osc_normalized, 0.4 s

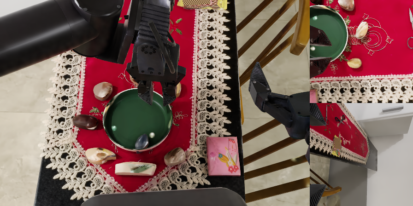R 479 -217 204, 95 15 -25, 15 -99 -2, 103. L 483 1 65, 5 -3 -100, -12 -99 2, 22. Camera 0 -5 879, 50 1 -87, 0 -100 -1

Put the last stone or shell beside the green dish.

[0.000, 0.000, 0.000, 0.000, 0.000, 0.000, -1.00, -0.319, 0.162, -0.025, 0.040, 0.060, 0.191, 0.36]
